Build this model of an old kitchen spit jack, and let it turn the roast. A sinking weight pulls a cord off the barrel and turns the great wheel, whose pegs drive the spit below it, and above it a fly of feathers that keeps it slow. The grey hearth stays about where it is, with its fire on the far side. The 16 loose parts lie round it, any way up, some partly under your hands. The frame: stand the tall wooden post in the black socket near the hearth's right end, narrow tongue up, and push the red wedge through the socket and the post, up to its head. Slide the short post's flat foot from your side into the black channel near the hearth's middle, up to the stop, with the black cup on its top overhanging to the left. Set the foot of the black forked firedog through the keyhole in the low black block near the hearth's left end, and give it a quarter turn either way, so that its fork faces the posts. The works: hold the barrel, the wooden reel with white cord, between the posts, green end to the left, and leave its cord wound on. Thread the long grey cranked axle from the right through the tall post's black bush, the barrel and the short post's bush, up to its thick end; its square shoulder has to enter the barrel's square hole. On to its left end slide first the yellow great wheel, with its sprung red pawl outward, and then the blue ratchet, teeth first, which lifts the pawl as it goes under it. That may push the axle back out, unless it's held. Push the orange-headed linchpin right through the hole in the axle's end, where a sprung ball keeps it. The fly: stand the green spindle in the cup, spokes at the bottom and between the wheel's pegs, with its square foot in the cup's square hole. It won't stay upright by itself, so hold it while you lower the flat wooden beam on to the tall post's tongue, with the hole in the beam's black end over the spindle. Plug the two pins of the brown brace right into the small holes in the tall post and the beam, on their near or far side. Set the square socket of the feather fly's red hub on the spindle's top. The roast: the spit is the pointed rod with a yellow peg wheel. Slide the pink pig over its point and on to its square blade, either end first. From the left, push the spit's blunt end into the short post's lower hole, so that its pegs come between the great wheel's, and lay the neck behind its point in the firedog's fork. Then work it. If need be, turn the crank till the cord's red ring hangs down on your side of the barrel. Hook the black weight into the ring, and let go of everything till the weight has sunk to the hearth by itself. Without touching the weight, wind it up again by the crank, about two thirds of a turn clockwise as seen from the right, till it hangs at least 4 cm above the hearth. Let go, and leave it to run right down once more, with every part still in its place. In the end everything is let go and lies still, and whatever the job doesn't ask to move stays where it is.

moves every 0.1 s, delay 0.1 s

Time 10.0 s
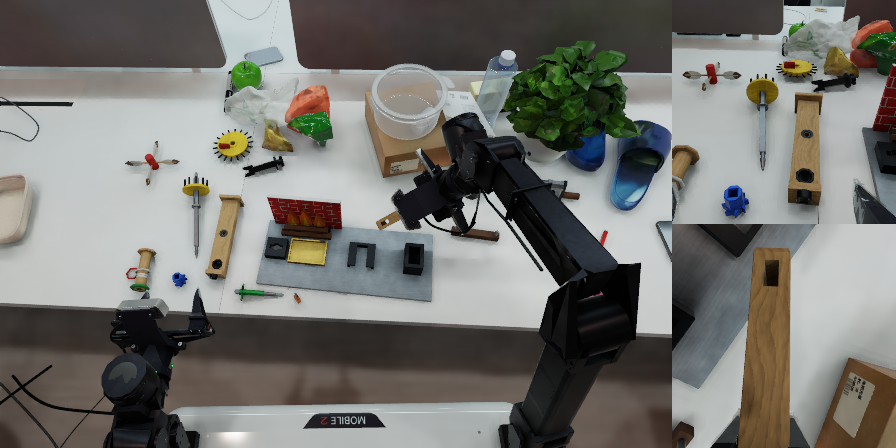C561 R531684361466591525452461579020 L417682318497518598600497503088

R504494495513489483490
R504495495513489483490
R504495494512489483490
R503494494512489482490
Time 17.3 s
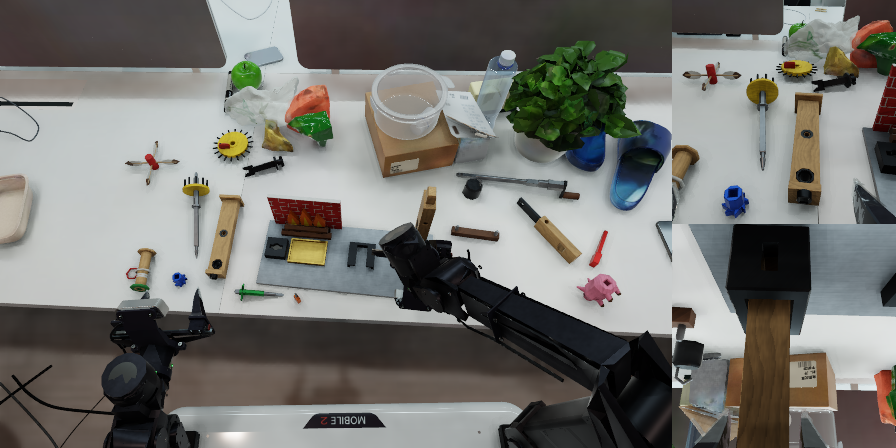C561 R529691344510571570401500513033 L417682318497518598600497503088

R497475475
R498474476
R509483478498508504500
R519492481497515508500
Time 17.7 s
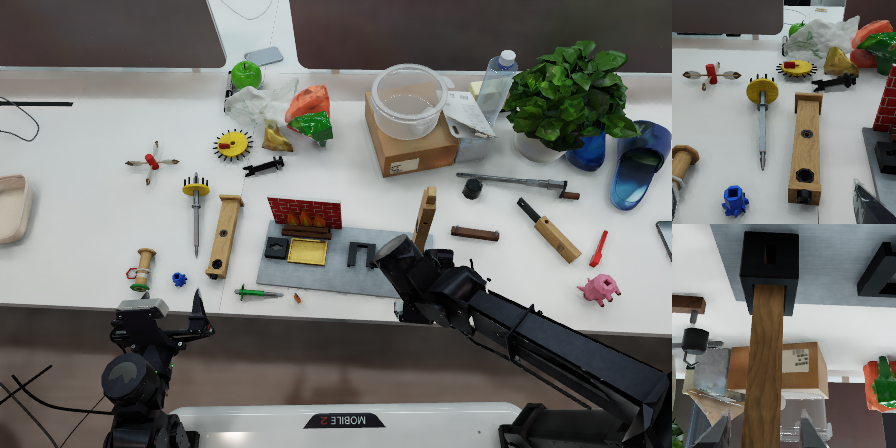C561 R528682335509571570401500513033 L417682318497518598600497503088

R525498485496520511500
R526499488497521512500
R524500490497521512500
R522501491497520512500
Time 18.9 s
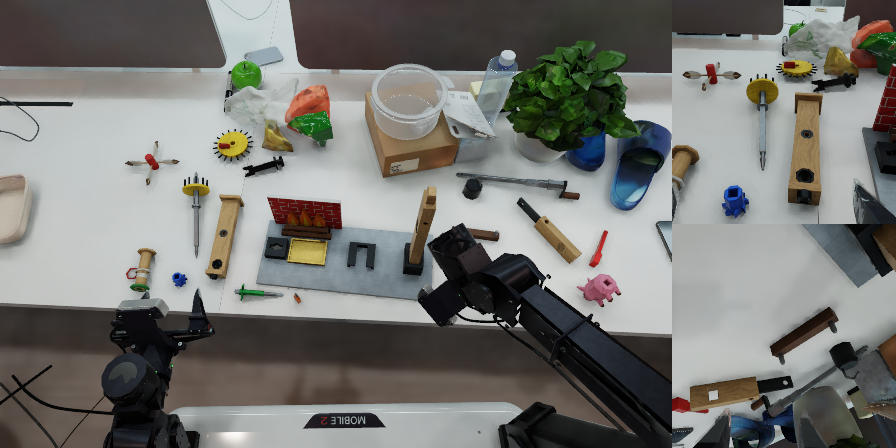C561 R554683326525584549441473576033 L417682318497518598600497503088

R520502497499521511500
R520503497499521511500
R519504498499521510500
R519503499500521510500
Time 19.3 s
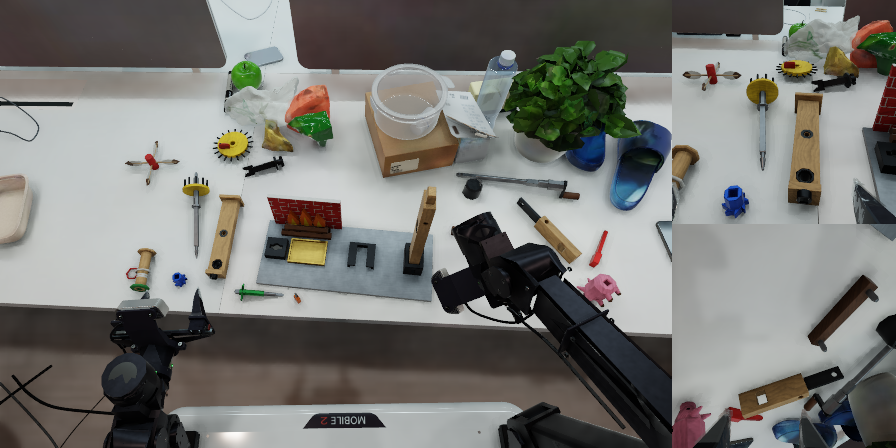C561 R562684326527587540467469589033 L417682318497518598600497503088

R518504499500521510500
R518503499499521510500
R516503499499519509500
R513503499500517508500
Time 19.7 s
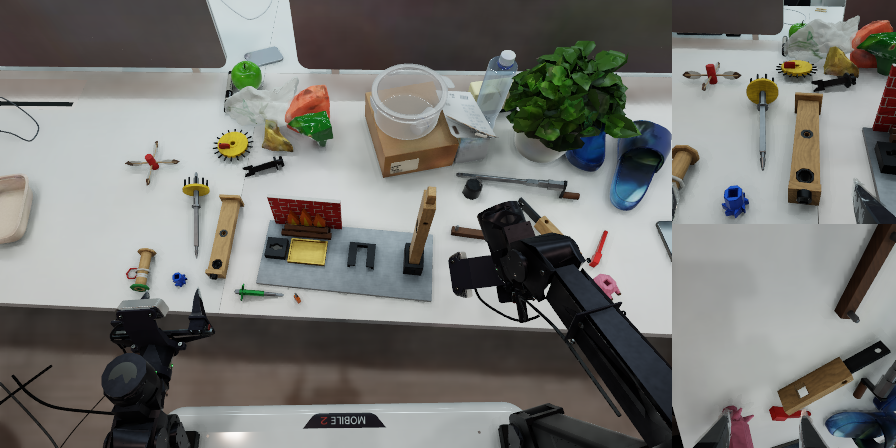C561 R570685326528590533495467594033 L417682318497518598600497503088

R510503499500514506500
R506501500500509504500
R505501500500507504500
R505501500500508504500
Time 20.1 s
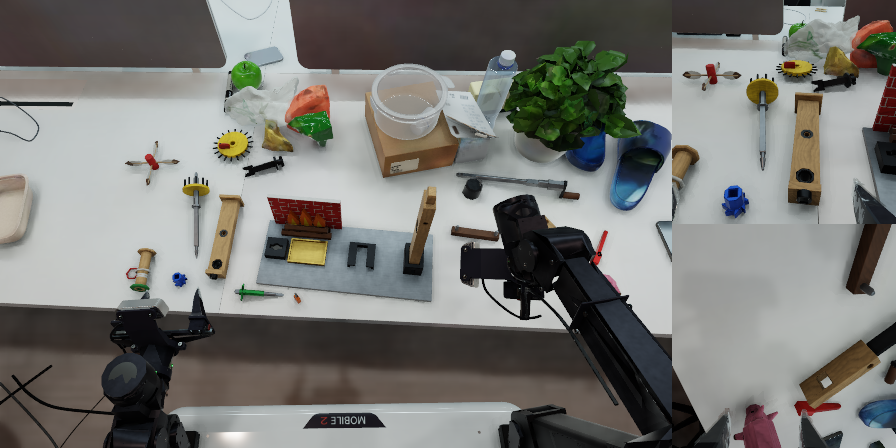C561 R574686326528592529511468594033 L417682318497518598600497503088

R506501500500508504500
R506501500500509504500
R506501500500509505500
R504501500500506504500
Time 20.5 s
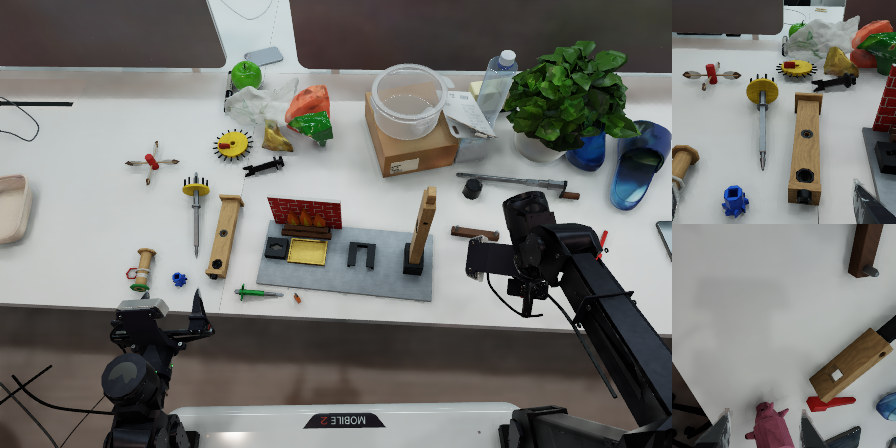C561 R576686326527593526521468592033 L417682318497518598600497503088

R501500500500503503500
hold
hold
hold
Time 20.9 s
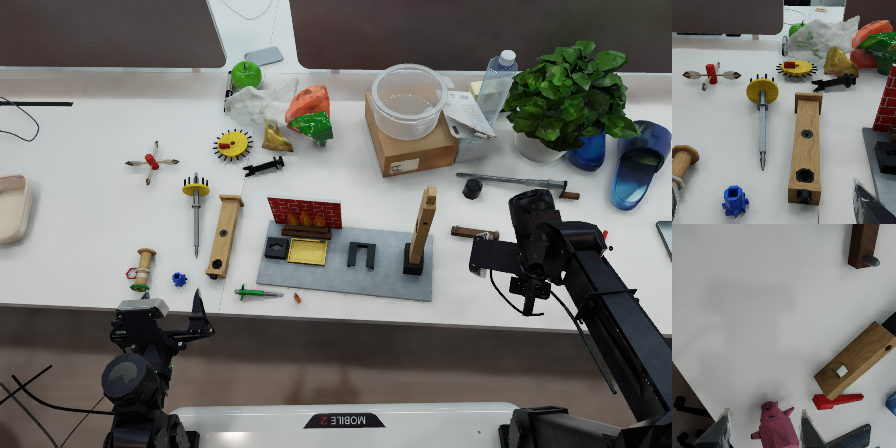C561 R578686326527593525525468592033 L417682318497518598600497503088

hold
R506502500500509503500
R514503501500516505500
R519504501500520507500
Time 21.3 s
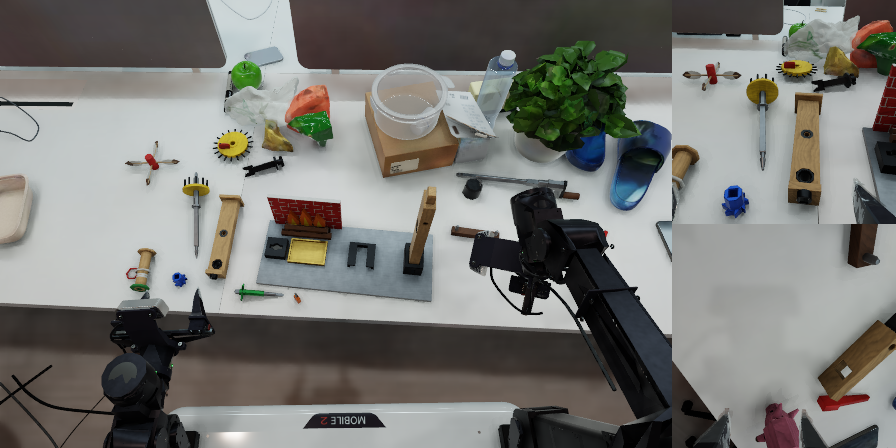C561 R579687327526594523532469590033 L417682318497518598600497503088

R519504502500521507500
R518505502500521507500
R518505502500521507500
R518505502500521507500
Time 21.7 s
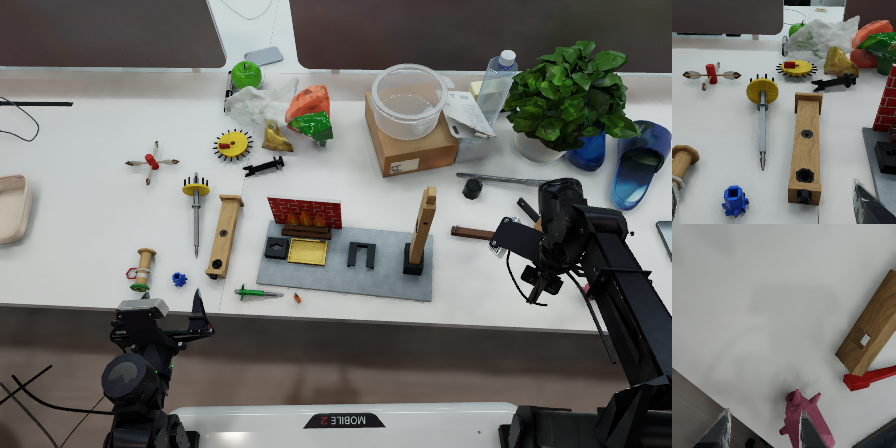C561 R587689328524596516557473578033 L417682318497518598600497503088

R517505502500521506500
R517505502500522506500
R518504503500522506500
R518505503500522506500
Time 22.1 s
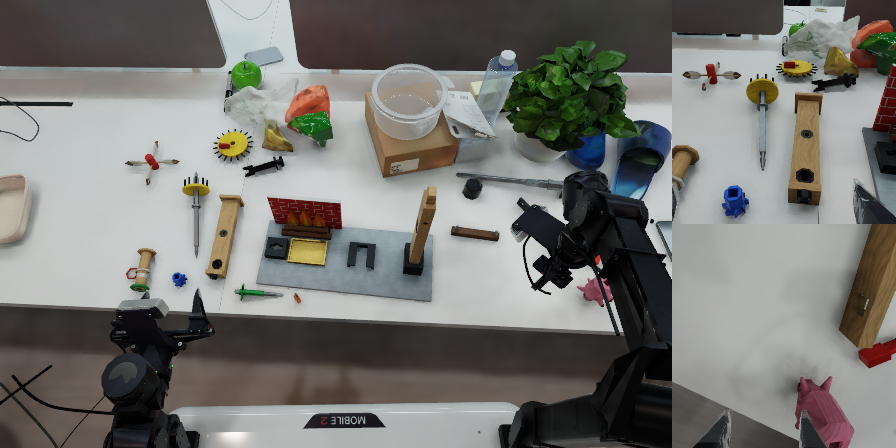C561 R594690329520598509578478559033 L417682318497518598600497503088

R519505503500522506500
R518505504500522506500
R517505504500521506500
R516505504500521505500
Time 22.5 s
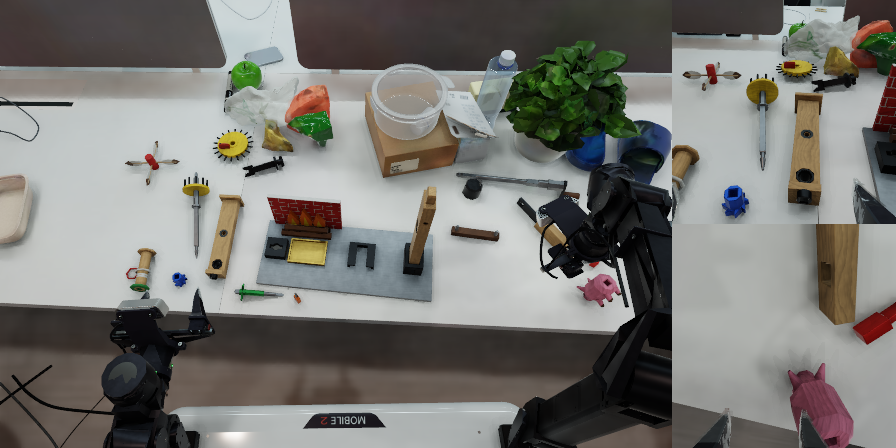C561 R602692331515599504593484535033 L417682318497518598600497503088

R516505504499522505500
R516506505499522506500
R516506505500522506500
R517506505500522505500
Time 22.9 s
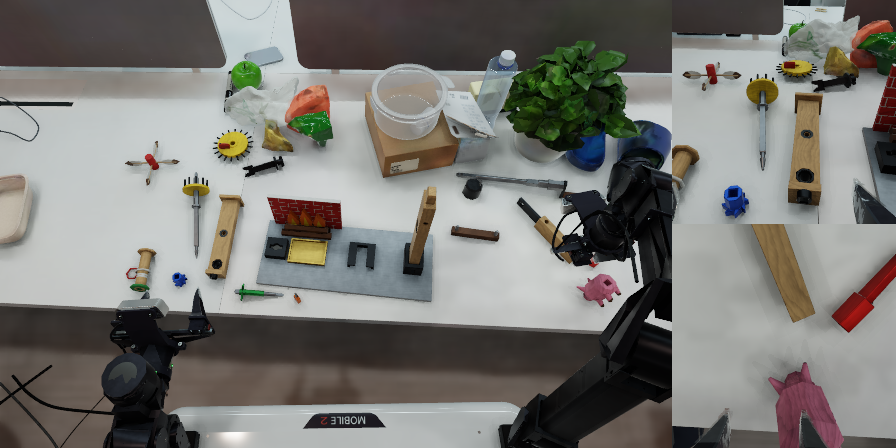C561 R609695333510600500599490508033 L417682318497518598600497503088

R517505507499522505500
R516506508499522505500
R515507507499522505500
R515507508499521505500
